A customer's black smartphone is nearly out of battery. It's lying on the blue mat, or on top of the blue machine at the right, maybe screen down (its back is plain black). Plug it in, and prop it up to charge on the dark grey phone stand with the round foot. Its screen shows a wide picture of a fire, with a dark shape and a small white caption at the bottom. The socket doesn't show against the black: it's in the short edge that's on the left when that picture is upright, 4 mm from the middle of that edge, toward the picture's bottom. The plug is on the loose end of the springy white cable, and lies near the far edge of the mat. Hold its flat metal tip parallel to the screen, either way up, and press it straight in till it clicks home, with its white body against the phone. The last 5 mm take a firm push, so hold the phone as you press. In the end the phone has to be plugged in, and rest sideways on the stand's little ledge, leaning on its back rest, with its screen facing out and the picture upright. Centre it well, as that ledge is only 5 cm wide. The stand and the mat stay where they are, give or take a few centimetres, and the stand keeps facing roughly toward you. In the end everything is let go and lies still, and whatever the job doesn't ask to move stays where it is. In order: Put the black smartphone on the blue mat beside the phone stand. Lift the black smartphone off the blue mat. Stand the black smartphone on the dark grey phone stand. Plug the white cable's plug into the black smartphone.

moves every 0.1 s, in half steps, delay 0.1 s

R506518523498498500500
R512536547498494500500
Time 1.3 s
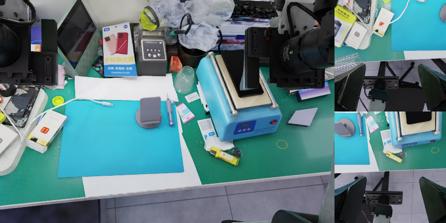C560 R566606331496587549600500509087 L456607323497589546600499507087

R513548561496492500500
R516556572496490500500
R516552576498488500500
R516544572502486500500
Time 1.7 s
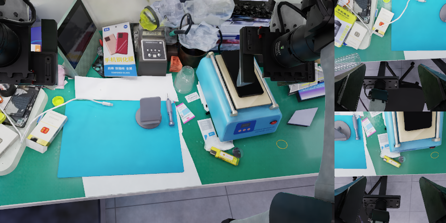C560 R568612337496589545600499510087 L456607323497589546600499507087

R516546574502486500500
R516548576502486502500
R512548571500486502500
R514548575500486502500
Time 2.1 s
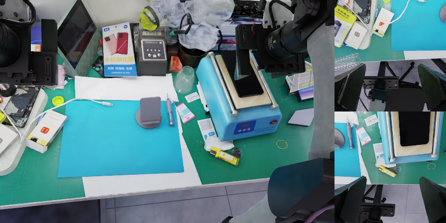C560 R571622349494590543599499515087 L456607323497589546600499507087

R514542577504486500500
R516530578508488501500
R516530578508488501500
R518530578506490501500
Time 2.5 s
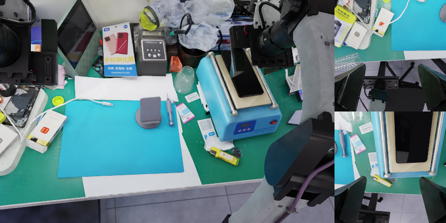C560 R573631358493592539598500518087 L456607323497589546600499507087

R516530576506490502500
R511520555506492502500
R508516543504492502500
R507510539506492502500
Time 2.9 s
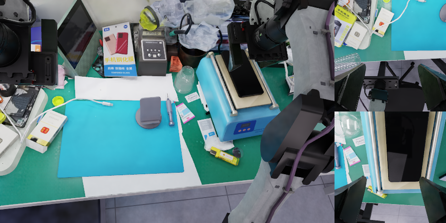C560 R575638368492592539598500521087 L456607323497589546600499507087

R507510541506492502500
R507514535502492502500
R505512531502494502500
R504508526502494502500
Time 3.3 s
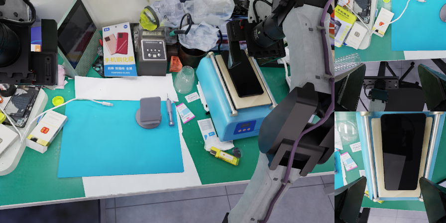C560 R576640373491592539597499523087 L456607323497589546600499507087

R504508520502494502500
R504506520502494502500
R504508520502494504500
R504508518502494504500
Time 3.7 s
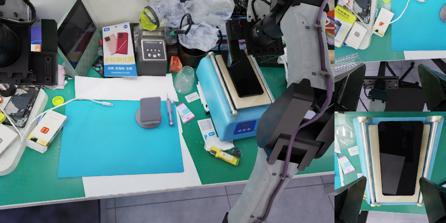C560 R577642376491592539597499524087 L456607323497589546600499507087

R503506512
R501502508
R499498508
R499498508
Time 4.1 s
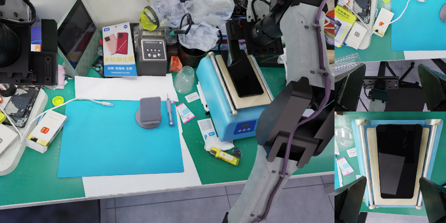C560 R577643377491592539597499524087 L456607323497589546600499507087

R499498508
R500500504
hold
hold
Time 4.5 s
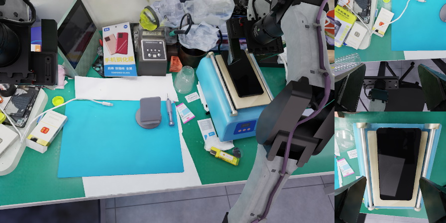C560 R577643378490591540597500526087 L456607323497589546600499507087

hold
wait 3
R506514495
R511524491498502500500
R515530489
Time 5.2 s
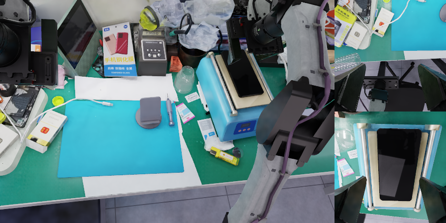C560 R577643378489591540596500526087 L456607323497589546600499507087

R515530491
R512516499504502498500
R510506503508502499500
R506500502508502499500
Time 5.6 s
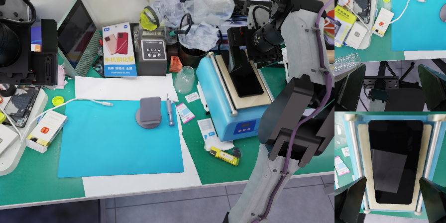C560 R580649376489592536597502525087 L456607323497589546600499507087

R504498502508500497500
R502496504508500497500
R502496502508500497500
R500492502508500497500
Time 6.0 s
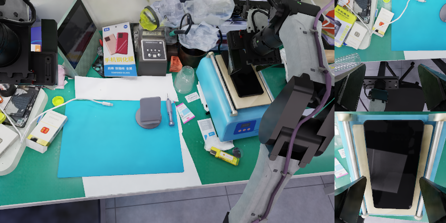C560 R580652376489593536597502525087 L456607323497589546600499507087

R500488502508500497500
R500482502508500497500
R500480500508500497500
R500480500508500497500
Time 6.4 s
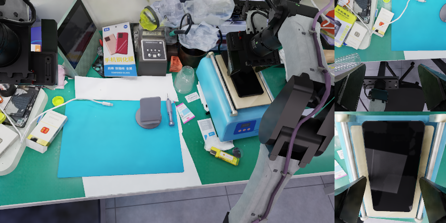C560 R580653376489593536597502525087 L456607323497589546600499507087

R500480500508500499500
R500478500508500499500
R500476502508500497500
R500480502506500499500
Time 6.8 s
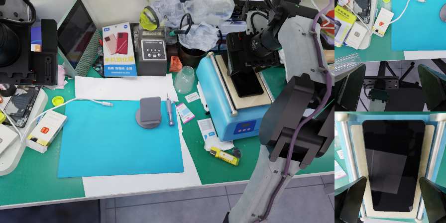C560 R580653376489592538597502525087 L456607323497589546600499507087

R500492500
hold
R500508498
R500506498
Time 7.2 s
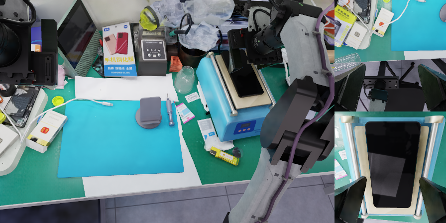C560 R580650376490591540597500525087 L456607323497589546600499507087

R500506500
R500506500
R500506500
R500506500
R500506500
R500506500
R500506500
R500504500
R500504500
R500504500
R500504500
R500504500
R500508500
R500514500
R500518500
R500522500
R500528500
R502530500
R502524502
R502516504
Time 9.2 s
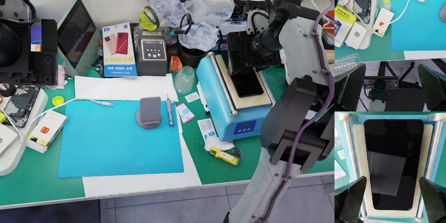C560 R580653376489591539597501525087 L456607323497589546600499507087

R502510504
R502510504
R502512502
R502510502
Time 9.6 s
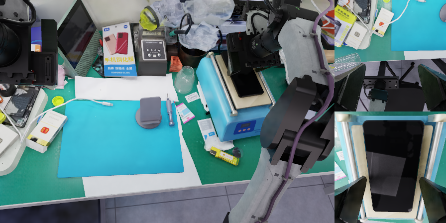C560 R580653376489591540597501525087 L456607323497589546600499507087

R500508500
hold
hold
hold
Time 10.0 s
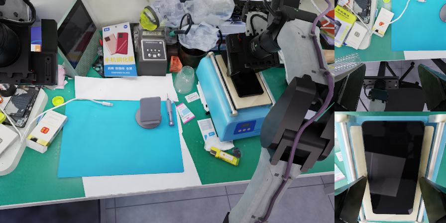C560 R580654376489591540597501525087 L456607323497589546600499507087

hold
R500500500500500500460
R500500500500500500460
R500500500500500500460
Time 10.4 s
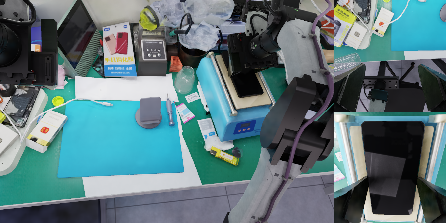C560 R580654376489591540597500525078 L456607323497589546600499507087

R500500498500500500460
R500500498500500500460
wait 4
R498458498
R496418496
R468410473500486500490
